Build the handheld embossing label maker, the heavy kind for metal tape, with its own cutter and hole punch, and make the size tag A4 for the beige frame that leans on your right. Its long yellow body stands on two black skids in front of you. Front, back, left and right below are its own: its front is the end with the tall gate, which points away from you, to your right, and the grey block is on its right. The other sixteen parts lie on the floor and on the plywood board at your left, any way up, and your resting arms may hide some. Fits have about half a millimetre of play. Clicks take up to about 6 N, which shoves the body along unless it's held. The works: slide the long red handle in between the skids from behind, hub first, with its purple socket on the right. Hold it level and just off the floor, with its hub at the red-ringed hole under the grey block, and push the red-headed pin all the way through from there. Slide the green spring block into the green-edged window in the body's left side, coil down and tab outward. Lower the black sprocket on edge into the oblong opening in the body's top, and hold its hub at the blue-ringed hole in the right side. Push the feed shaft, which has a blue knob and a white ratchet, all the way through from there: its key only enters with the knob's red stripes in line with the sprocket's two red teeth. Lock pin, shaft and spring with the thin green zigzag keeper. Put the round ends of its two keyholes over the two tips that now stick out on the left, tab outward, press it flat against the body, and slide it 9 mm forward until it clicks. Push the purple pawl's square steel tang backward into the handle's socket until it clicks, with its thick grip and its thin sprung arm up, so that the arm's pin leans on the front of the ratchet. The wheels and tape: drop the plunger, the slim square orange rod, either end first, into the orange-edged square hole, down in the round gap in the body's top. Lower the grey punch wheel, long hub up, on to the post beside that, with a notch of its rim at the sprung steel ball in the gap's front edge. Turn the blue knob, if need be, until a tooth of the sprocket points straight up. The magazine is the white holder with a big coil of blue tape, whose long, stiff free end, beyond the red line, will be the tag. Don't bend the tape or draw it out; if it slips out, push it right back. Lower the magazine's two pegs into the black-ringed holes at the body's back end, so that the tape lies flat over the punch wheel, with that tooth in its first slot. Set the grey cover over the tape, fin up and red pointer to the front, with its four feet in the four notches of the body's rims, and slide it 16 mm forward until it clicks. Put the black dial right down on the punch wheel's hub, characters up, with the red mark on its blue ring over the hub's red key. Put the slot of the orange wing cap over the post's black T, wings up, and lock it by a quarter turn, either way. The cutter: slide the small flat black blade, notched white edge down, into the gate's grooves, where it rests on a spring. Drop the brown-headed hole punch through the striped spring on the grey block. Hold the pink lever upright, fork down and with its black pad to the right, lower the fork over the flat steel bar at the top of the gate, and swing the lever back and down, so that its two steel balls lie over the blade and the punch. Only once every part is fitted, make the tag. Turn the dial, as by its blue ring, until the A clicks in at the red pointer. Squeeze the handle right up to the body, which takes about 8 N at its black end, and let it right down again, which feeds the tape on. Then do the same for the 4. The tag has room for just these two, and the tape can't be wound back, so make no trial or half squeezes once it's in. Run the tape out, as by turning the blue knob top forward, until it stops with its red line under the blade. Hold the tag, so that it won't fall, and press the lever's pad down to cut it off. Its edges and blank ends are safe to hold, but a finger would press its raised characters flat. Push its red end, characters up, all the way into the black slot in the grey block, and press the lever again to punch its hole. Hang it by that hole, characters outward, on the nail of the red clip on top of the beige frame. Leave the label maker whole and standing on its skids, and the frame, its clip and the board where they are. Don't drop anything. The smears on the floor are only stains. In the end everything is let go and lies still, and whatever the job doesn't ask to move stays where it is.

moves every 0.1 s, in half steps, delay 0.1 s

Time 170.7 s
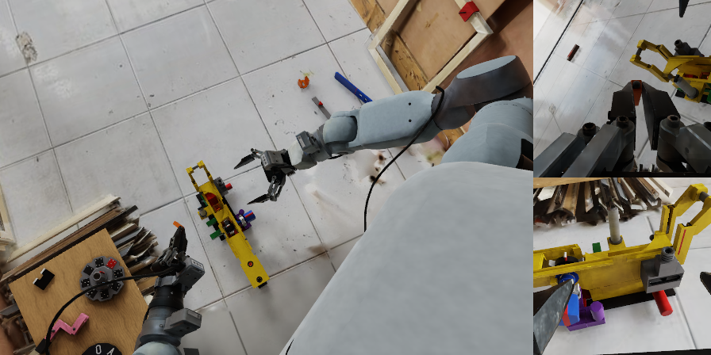C571 R481769334415546473468496595101e600665343 L456737307498528596575564483008e512694169

L544488564535460456493e552496521
L535500539518480475493
L523508513503496491493
L499504499
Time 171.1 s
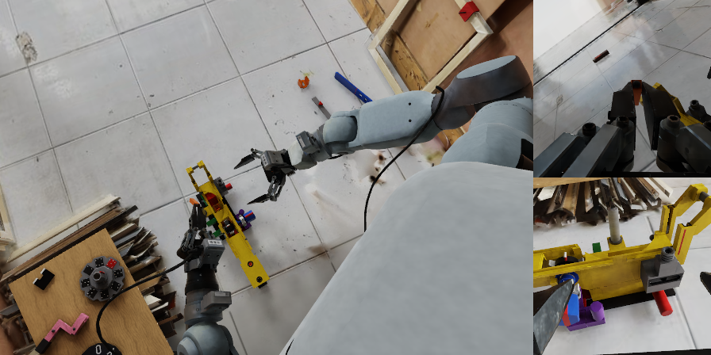C571 R481769334415546473468496595101e600665343 L462735316485515598586550505008e521694173

hold
hold
L497496503503500500493e496502499
L489480512507496496493e490504502
L478458526512490493493e483506506
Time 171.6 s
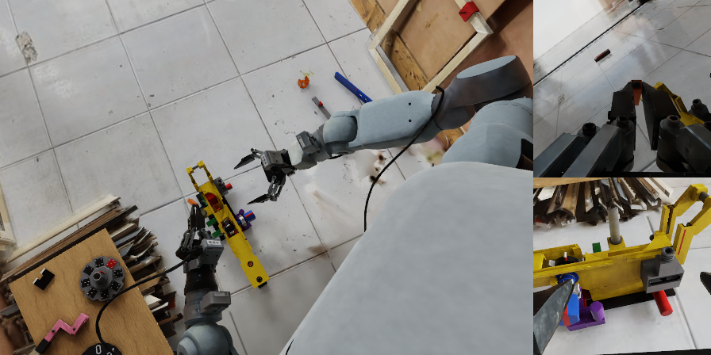C571 R481769334415546473468496595101e600665343 L461734316484513598587549508008e520694173

L469436542518486490493e473510511
L463422548524482484493e465512514
L458418551525480479493e458514515
L461422551523478475493e452514518
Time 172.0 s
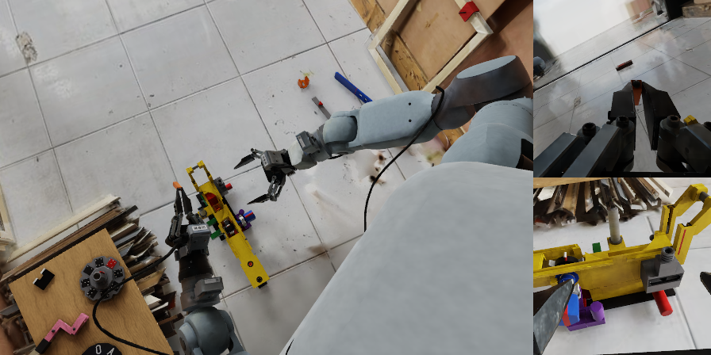C571 R481769334415546473468496595101e600665343 L454722324473503596589537524008e515696175

L462428549522478471493e447514521
L469444548517480467493e444512524
L477464545512480464493e440512526
L491484541504482463493e437508526
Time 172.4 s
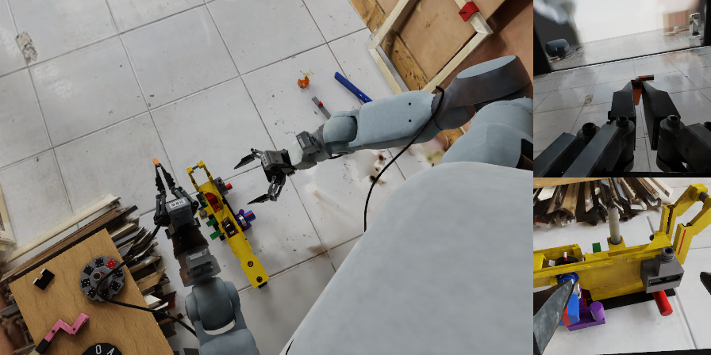C571 R481769334415546473468496595101e600665343 L443709333453500588588508547008e503698180

L508508538497486462493e434506526
L522528532490490464493e434504526
L536546526482494467493e434500526
L549558515475496471493e436498527
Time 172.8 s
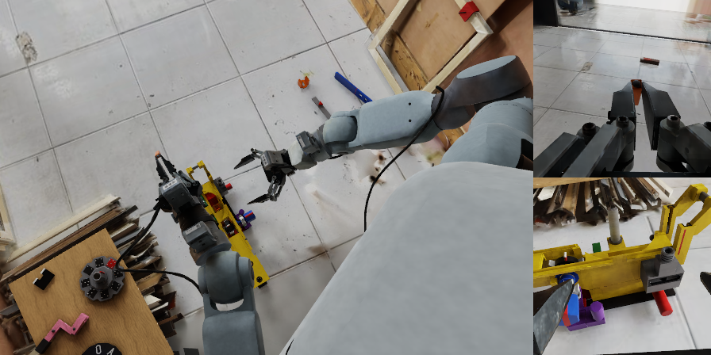C571 R481769334415546473468496595101e600665343 L446716339447521582582487556008e491699185

L557564504471498475493e437496526
L563568494468502481493e440494523
L560566483467506485493e444492522
L557562474467508491493e450490519
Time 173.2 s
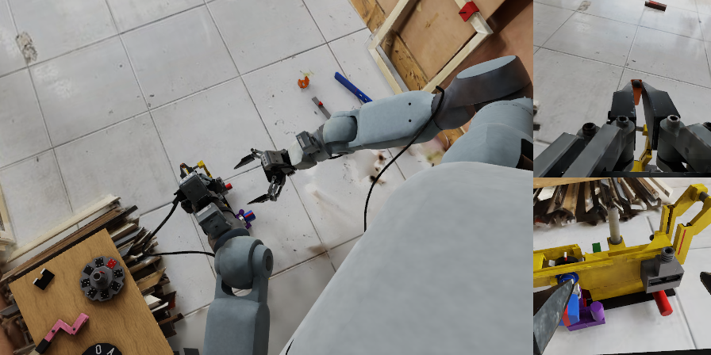C571 R481769334415546473468496595101e600665343 L457731337452548573579487560008e479698189

L549554469469508495493e455490518
L544546467472508498493e462490517
L530534471476506499493e469492512
L522524477483506501493e478494509
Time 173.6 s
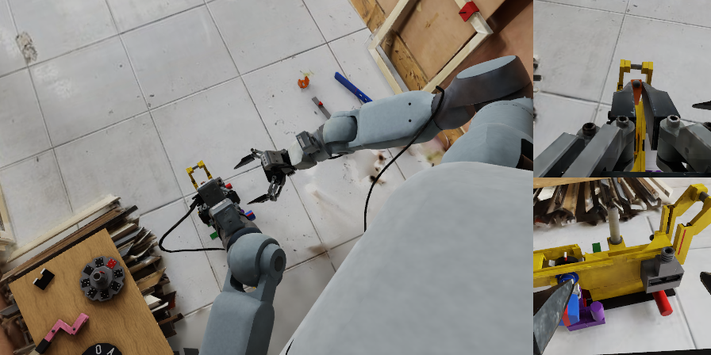C571 R481769334415546473468496595101e600665343 L465741331456563565581496559008e473697192

L511512488492504500493e485496505
L505506494e493498502
hold
hold
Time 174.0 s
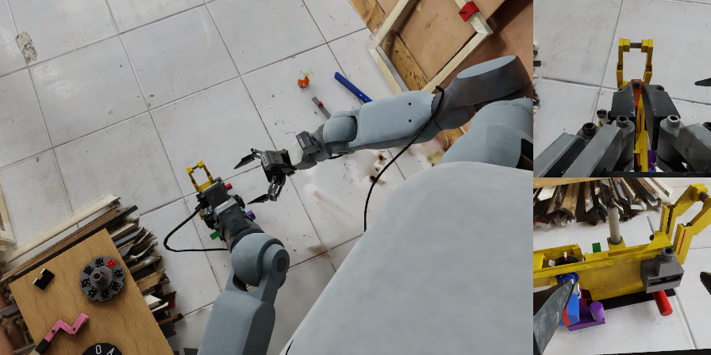C571 R481769334415546473468496595101e600665343 L467744328458566562582499557008e470696193

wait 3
L500528503
L500560503
L503576500
L504572498
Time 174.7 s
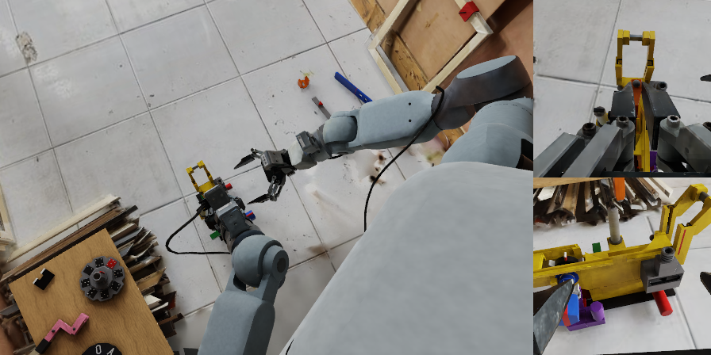C571 R481769334415546473468496595101e600665343 L467751329458566562582499557008e470696193

L504562498e496500510
L503552497e493498510
L500540500
L500532503
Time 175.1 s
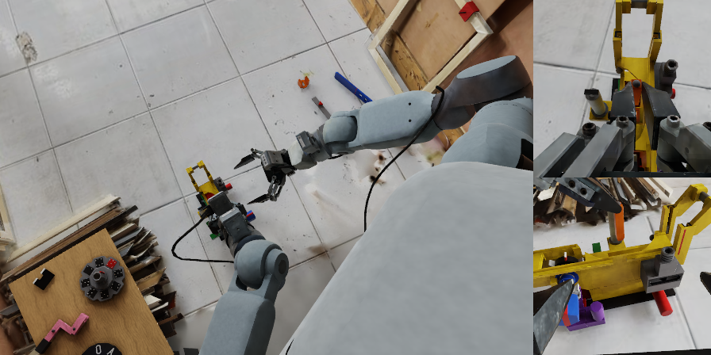C571 R481769334415546473468496595101e600665343 L467763328458566562582500557008e470696195

L501526501
L501516501
L501512501
L503514503
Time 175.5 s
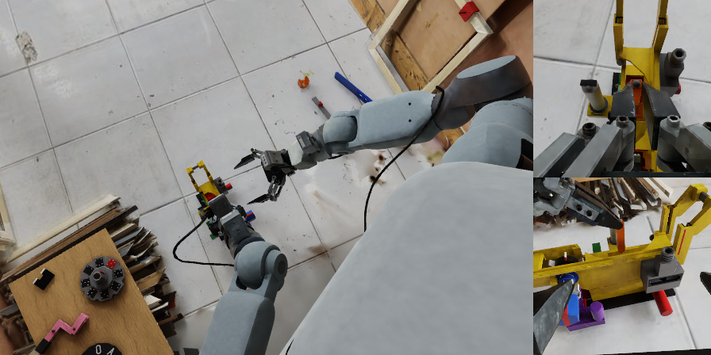C571 R481769334415546473468496595101e600665343 L467766328457567561582500557008e470696196

L501516501
L503516500e492498509
L504516501e492498509
L501512501
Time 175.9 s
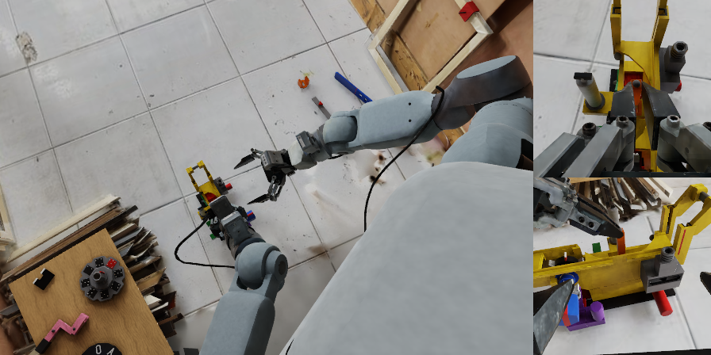C571 R481769334415546473468496595101e600665343 L468769328458566562582500557008e470696196

L499508501
hold
hold
hold
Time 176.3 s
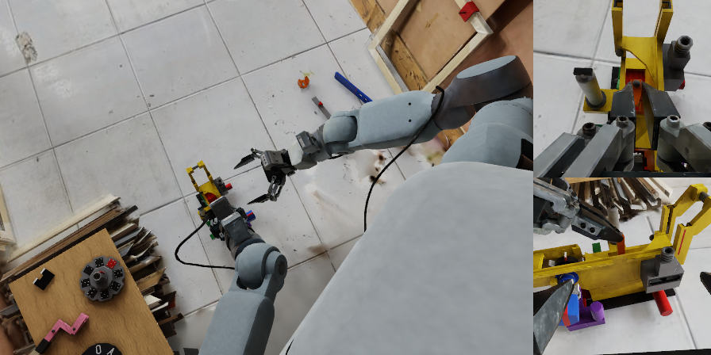C571 R481769334415546473468496595101e600665343 L467770328458567561582500557008e469696197

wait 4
L503502500
L504504498
L504508498
L504512498499502501493
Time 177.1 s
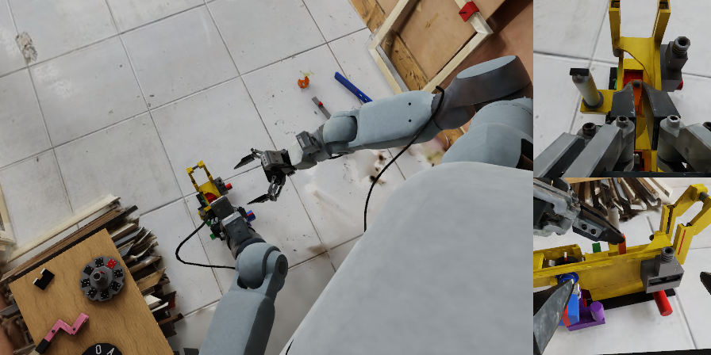C571 R481769334415546473468496595101e600665343 L468771329458566562582499557008e469696197

L503512497
L503508497
L501506499
L501506499
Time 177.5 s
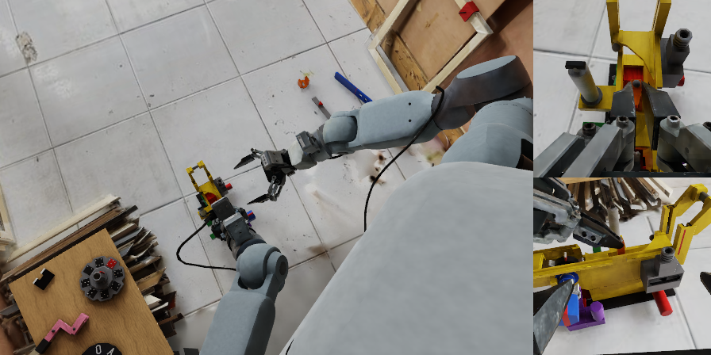C571 R481769334415546473468496595101e600665343 L468772328458566562583500556008e470696198

L501504499
Le493498504
Le492498503
hold
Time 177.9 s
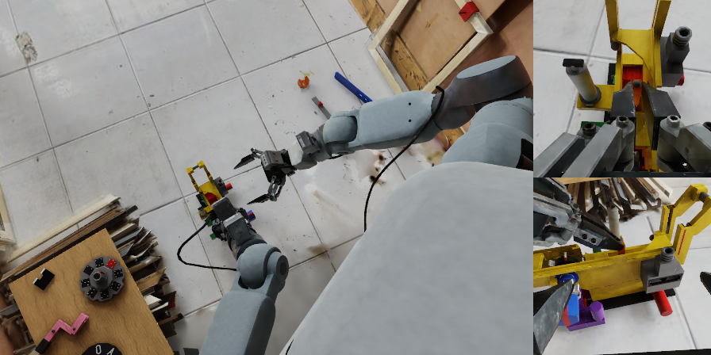C571 R481769334415546473468496595101e600665343 L468773329458566562583500556008e469696198

hold
hold
L500506497
L500508497
L500508497
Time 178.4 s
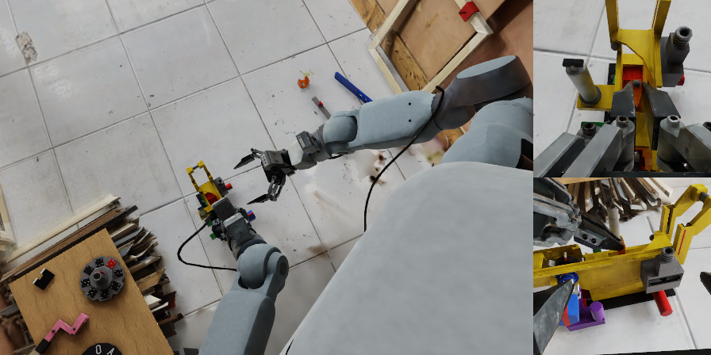C571 R481769334415546473468496595101e600665343 L468773328458566562583500556008e469696198

hold
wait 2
L500504500
L501506499
L500504500
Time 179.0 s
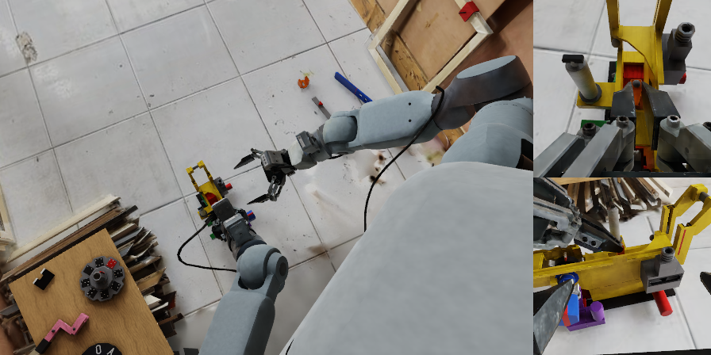C571 R481769334415546473468496595101e600665343 L468774328458566562583500556008e469696198

hold
L501502499500500500514
L501500499500500500507
hold
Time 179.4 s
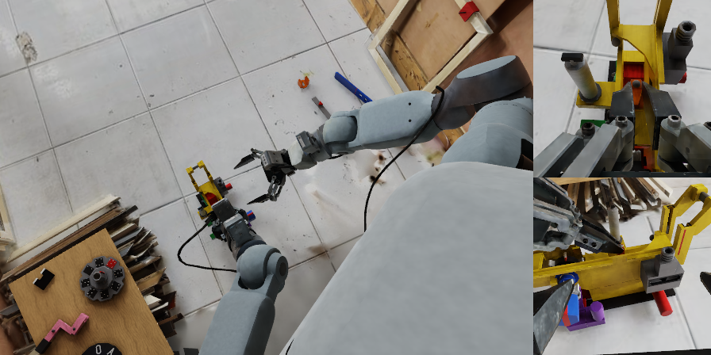C571 R481769334415546473468496595101e600665343 L468774328458566562583500556015e469696198

hold
hold
hold
L505482491500500500507e487494496
L509464487500500500507e483494486
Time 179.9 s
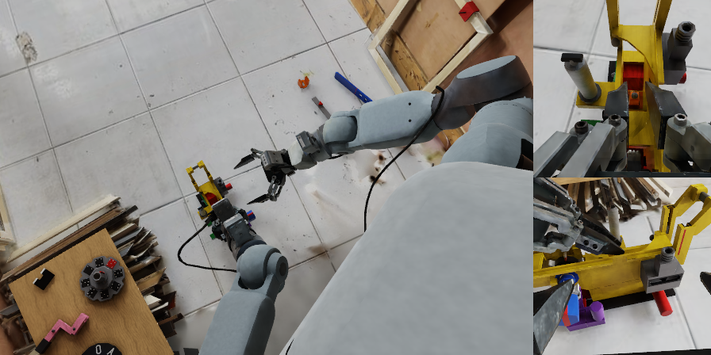C571 R481769334415546473468496595101e600665343 L469773327458567561582500557016e468696198

L511452488501500501513
L511450488503500500510
L510470490501500499507
L504490496
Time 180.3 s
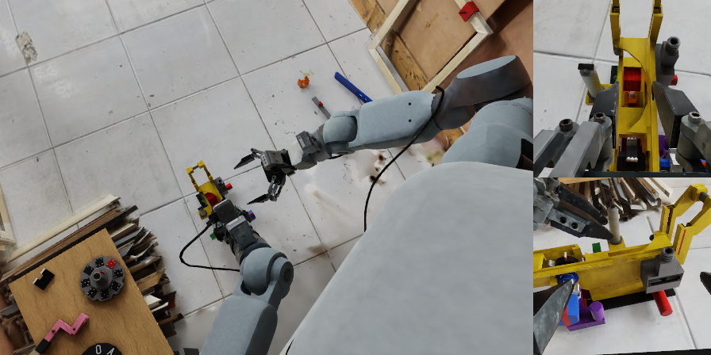C571 R481769334415546473468496595101e600665343 L470765325457566562583500557029e466695195

hold
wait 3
R470478477491498519500 L472462480496502499507
R439458454484498537500 L448422462493506496507
R457478467489500523500 L430390464496508499512
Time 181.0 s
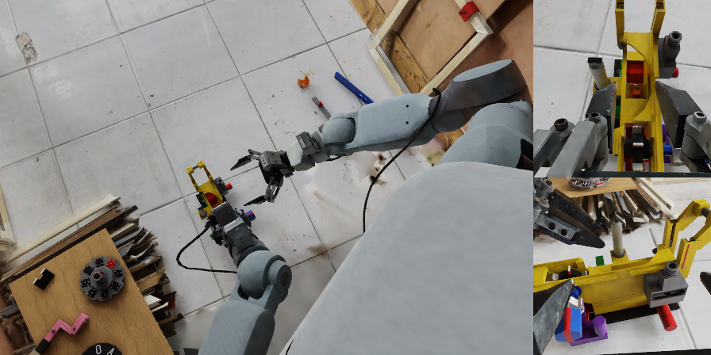C571 R475764329410532470467497595101e599668341 L466760319460570559584501555035e462692190

R491500497 L434382471499508499509
R505502510e508508486 L429400461496508496506
R502500504e509512481 L416416452493508496500
L402446444491510497500e415412442
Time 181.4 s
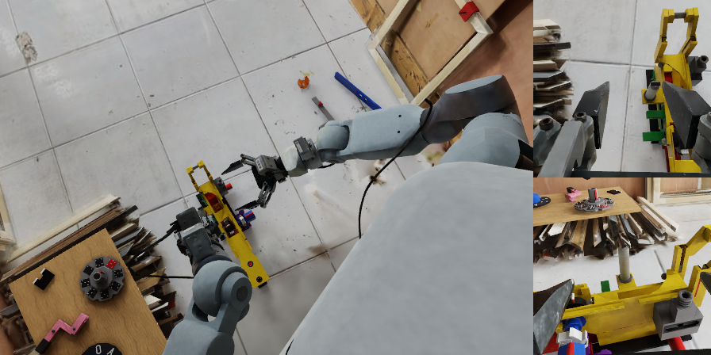C571 R473764329410530470468498595101e597672338 L452742310466575557587501550044e448680178

L399470441491512497500e413398440
L390486433490512499500
L395492431489512498500
Re505510486 L393504433489512498500
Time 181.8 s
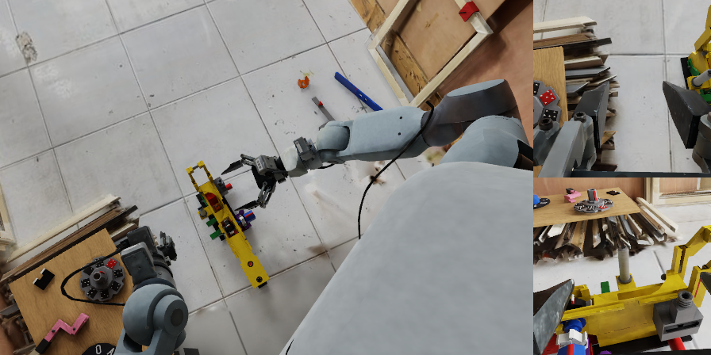C571 R473764329409530470468498595101e597673337 L435739298473579555591501542044e436665168

Re505512483 L390514433487510499500e461412466
L393540433487508499500e467428483
L402560438487508499500
L409578436487508499500
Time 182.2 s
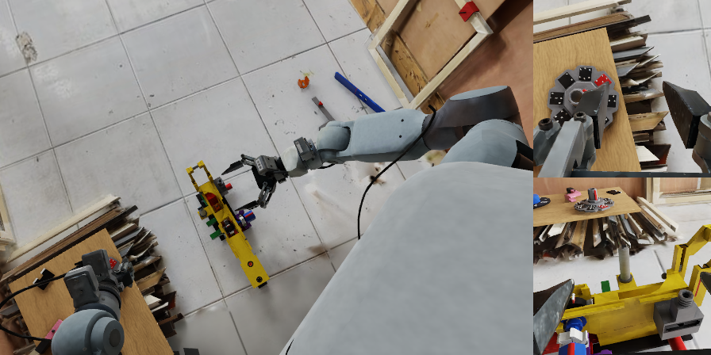C571 R473764329409530470468498595101e598674334 L414746284481585550594502533044e429650161

L410582438489508500500
Re502508489 L441550458492502500500e486486512
Re502508489 L474518484e489488509
L497496506
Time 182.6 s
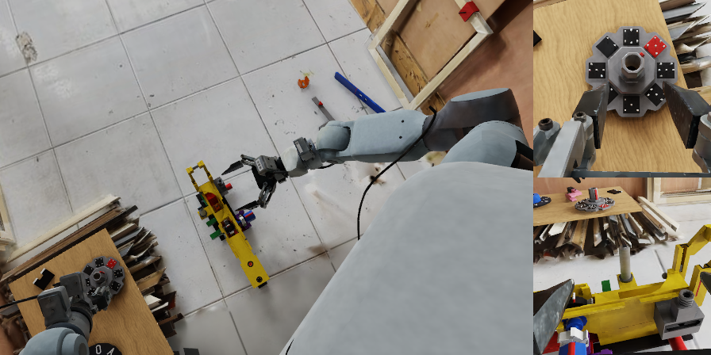C571 R473764328410530470468498595101e599675334 L403757275482587545595503530044e428648162

hold
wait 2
L493514510
L492528517
L493532516
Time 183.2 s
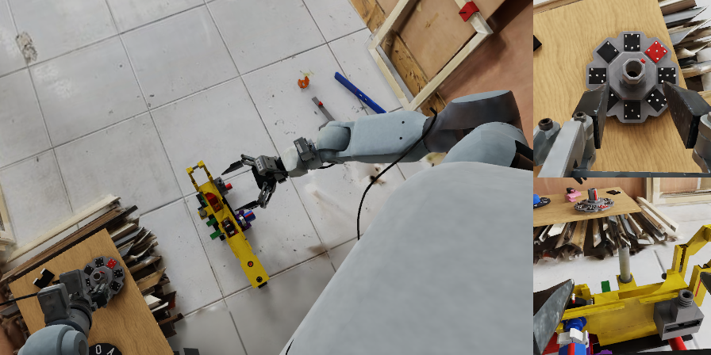C571 R473764328409530470468498595101e599675333 L402759278482587546595504530044e427648164

L495528509500502500500
L497524506e491498519
L499520504500500500490e489494517
L495514506500500500490
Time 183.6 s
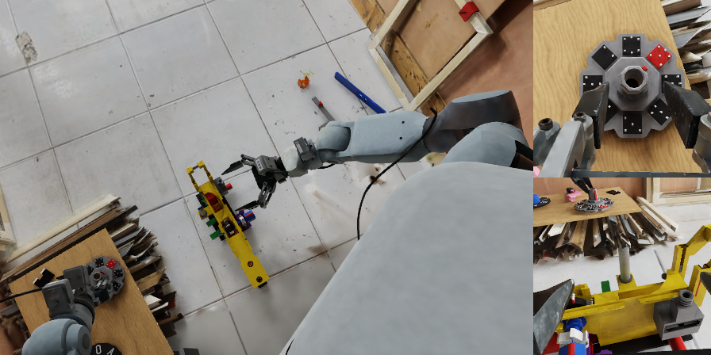C571 R473764328409530470468498595101e599675333 L402763280483587546595503530042e426650168

L495512506500500500493
L496514507
L497514509
L499510504500500500465
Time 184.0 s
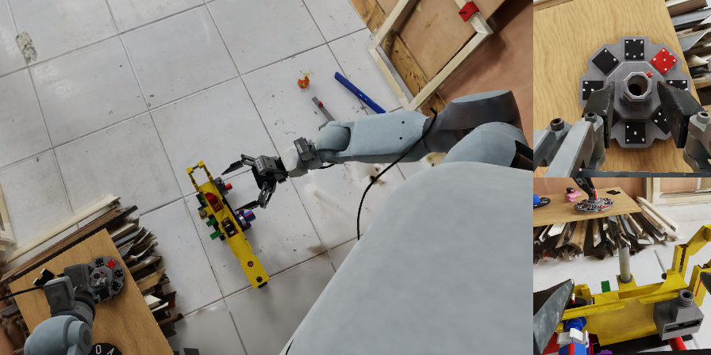C571 R473764328409530470468498595101e599675333 L401766281482587547595503530035e425650170

L501504499500500500465e493490507
L503504497500500500477e493488504
L503504497499502501479
L503504497500502500479
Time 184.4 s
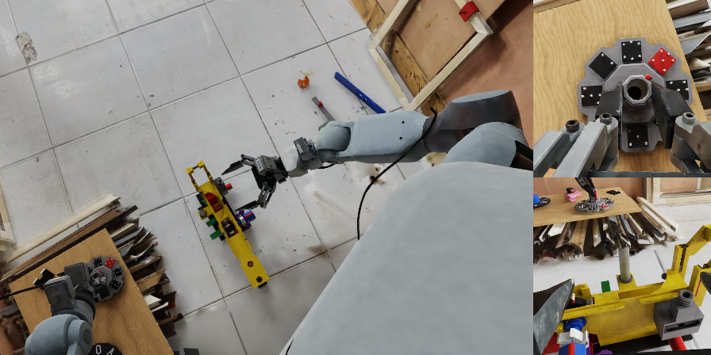C571 R473764328409530470468498595101e599675333 L400766282482586547595504530022e424650171

L503504497499500499479
L503504497
L503504497
L503502497
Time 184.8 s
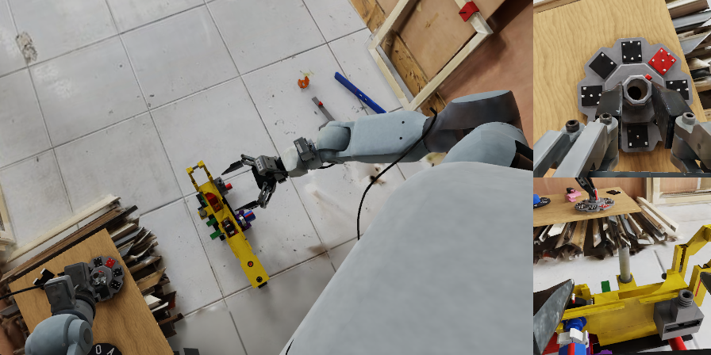C571 R473764328409530470468498595101e599675333 L400766282482587547595503530022e424649171

L503502497
L503502497
L503504497
L503504497
L501502499
hold
L503502497
L503502497
L501502499
hold
L503502497
L503502497
L501502499
hold
L503502497
L503502497
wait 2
L501496499
L501488499
L500462500
L496436504
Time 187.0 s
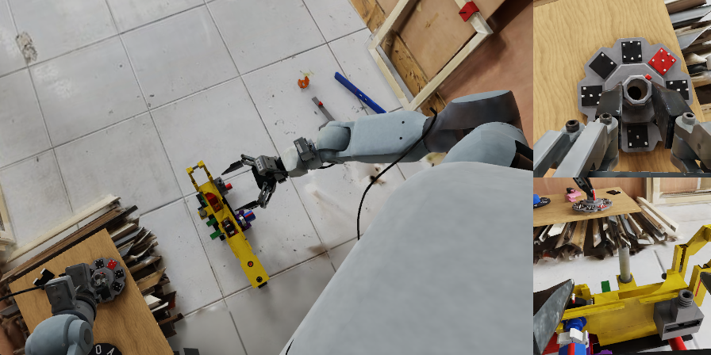C571 R473764328409530470468498595101e599675333 L402764280483588545595503530022e424648171

L492446512
L496474513e493484499
L497494506
L496496504
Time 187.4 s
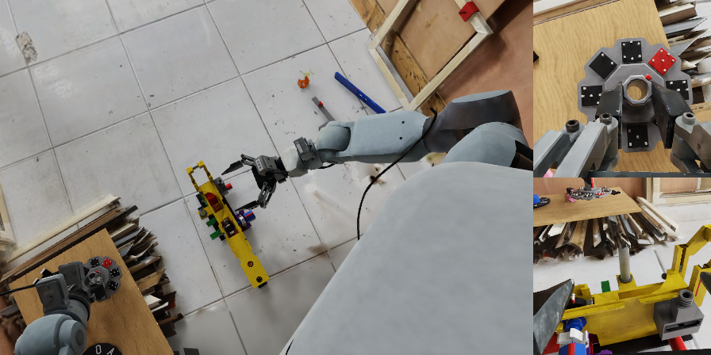C571 R473764328409530470468498595101e599675333 L402758280483587545595503530022e423645169

L495494506
L495494506
L495494506
L496496504
L497498503
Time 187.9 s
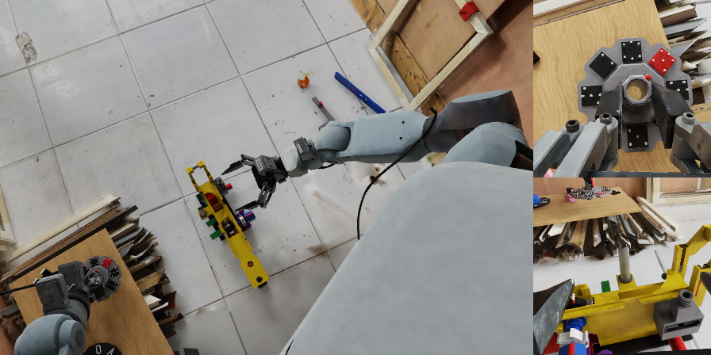C571 R473764328409530470468498595101e599675333 L401758281483587546595503530022e423645169

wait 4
L525492518500508500490
L549486535500514500490
L567482546501518499490
L548488531501512499490
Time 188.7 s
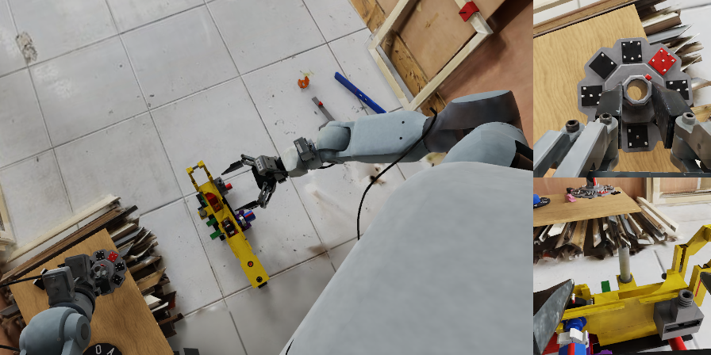C571 R473764328409530470468498595101e599675333 L408755287486587548597503522022e422644172

L545490528500512500490e487488523
L553490534500516500490e484486532
L565486545501518499490
L545490528500512500490
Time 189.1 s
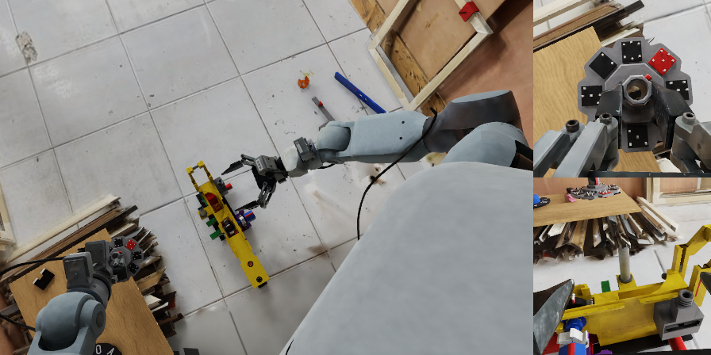C571 R473764328409530470468498595101e599675333 L418753293491586550599503513022e420643177

L546492527499512499490
L553492534499514499490e486488539
L565488545501518499490e483484550
L543492530500514500490
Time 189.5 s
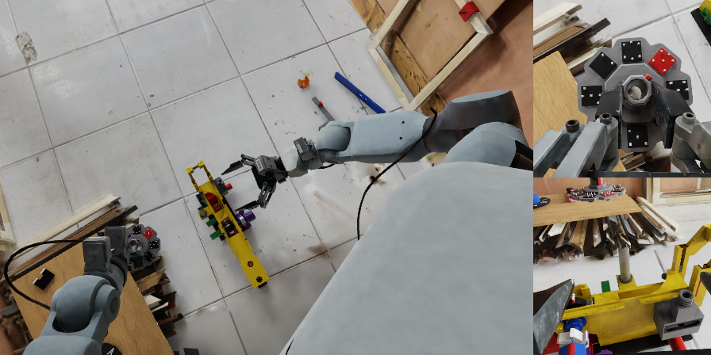C571 R473764328409530470468498595101e599675333 L428751300497586550600502503022e418643183

L542496526500512500490
L552496532500514500490
L565494542499518499490e488488557
L546494530499512499490e487478549
